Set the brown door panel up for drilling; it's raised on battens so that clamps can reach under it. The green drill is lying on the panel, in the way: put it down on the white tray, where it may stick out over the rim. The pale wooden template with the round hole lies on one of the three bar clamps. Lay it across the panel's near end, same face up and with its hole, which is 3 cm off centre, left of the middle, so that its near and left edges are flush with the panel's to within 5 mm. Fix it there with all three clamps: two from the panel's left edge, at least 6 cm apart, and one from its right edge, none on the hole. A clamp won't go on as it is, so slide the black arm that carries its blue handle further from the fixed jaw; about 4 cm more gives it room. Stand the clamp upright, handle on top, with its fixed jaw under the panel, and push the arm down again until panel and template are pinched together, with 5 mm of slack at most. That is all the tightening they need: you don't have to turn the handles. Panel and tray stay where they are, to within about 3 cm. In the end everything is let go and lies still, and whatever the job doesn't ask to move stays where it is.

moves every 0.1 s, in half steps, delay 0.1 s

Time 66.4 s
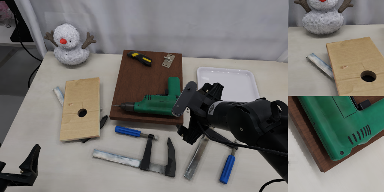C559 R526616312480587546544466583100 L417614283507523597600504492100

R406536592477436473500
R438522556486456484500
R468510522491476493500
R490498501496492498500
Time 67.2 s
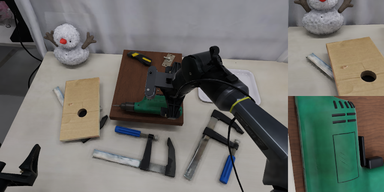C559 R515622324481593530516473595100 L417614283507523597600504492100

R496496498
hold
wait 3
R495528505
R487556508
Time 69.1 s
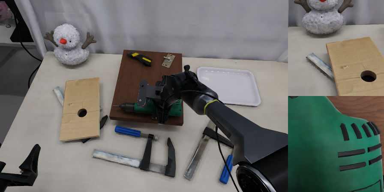C559 R510643329480593530515473595079 L417614283507523597600504492100

R502504498500500500460
R502504498500500500460
R503488494
R507474491
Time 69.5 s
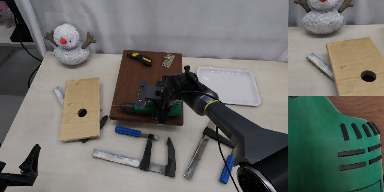C559 R510643329480593531515472595079 L417614283507523597600504492100

R509460487
R510446485
R509448489
R505450495
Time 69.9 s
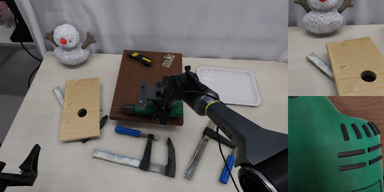C559 R511642326481594528513474596079 L417614283507523597600504492100

R502450502504504504490
R500450504504504504490
R500450504505504505490
R500450504507504505490
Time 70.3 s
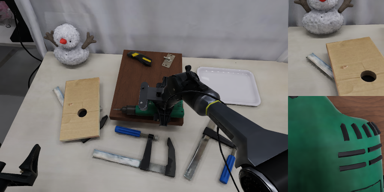C559 R511642325481595526512475596079 L417614283507523597600504492100

R497454508507504505490
R496460517511504505490
R493464523513502505490
R493468525515500504490
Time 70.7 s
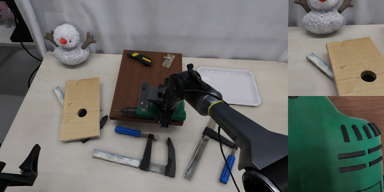C559 R512641323482596523515479597079 L417614283507523597600504492100

R493472523513498505490
R496478519510496503490
R496486515508496501490
R499492510506498501490
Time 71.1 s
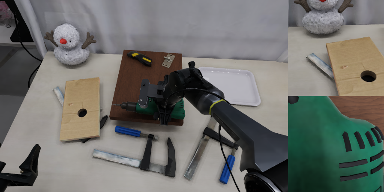C559 R511638325481594527515476596079 L417614283507523597600504492100

R501496506
hold
hold
hold
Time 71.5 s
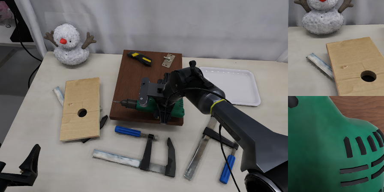C559 R511637326480594529515474595079 L417614283507523597600504492100

hold
R545498523498512500490
R590494548498526498490
R629492569498536498490
R646492577498540498490
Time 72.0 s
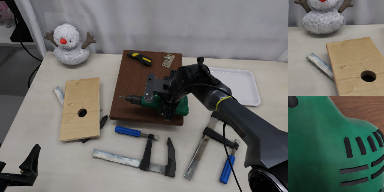C559 R520635332482593531524474593079 L417614283507523597600504492100

R650498573496540496490
R644502563494538497490
R640506556494536499490
R639510552494538499490
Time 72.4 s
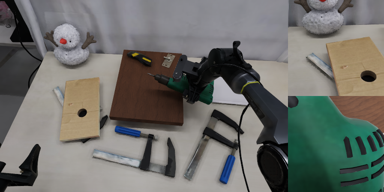C559 R542634344489593534542474587079 L417614283507523597600504492100

R641512548494538499490
R644514545496540498490
R636522542496538498490
R626530541496534498490
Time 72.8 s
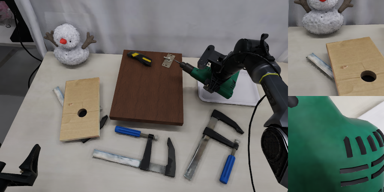C559 R568636355497594535562474574079 L417614283507523597600504492100

R596552543496526498490
R567568542496518498490
R537584540496512500490
R519590538498506500490
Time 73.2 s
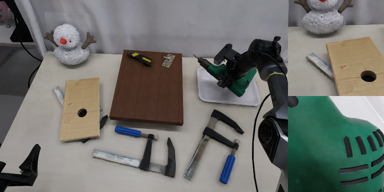C559 R583647363502594535571474566079 L417614283507523597600504492100

R505574526
R500552516
R497530512
R499532506
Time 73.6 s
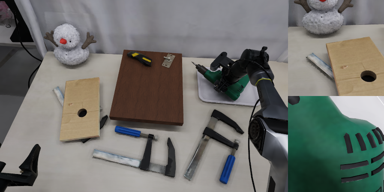C559 R584657366502594535571474565079 L417614283507523597600504492100

R498530500
R495528495
R495528493494500501490
R495526493494500501490
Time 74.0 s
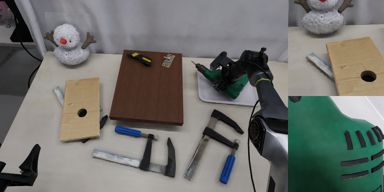C559 R584657367503593537571472564079 L417614283507523597600504492100

R495526491494500501490
R495526491494500501490
R495526493494500501490
R495522491494500501490
R497520490494500501490
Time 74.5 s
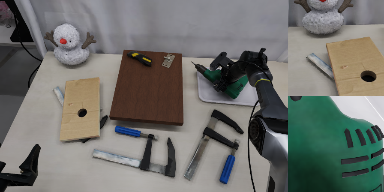C559 R584658367503593538571472564078 L417614283507523597600504492100

R497520490494500501490
R497516490492502501490
R497514490494502501490
R499512490494502501490
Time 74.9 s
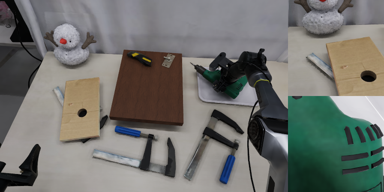C559 R584659368503593538570471565078 L417614283507523597600504492100

R499510490494502503490
R499508490494502503490
R499508492
R499508492496502502522 L512512515477504497466
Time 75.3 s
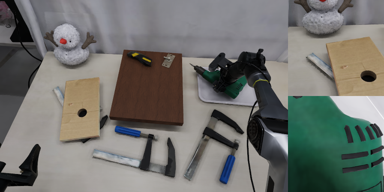C559 R584659367504593537570471565078 L417614283507523597600504492100

R499506492496502502522 L526526529455508491466
R499508494496502502518 L539532544440510489480
R499516494 L547530553438508489500
R500488482 L552536564439502491500
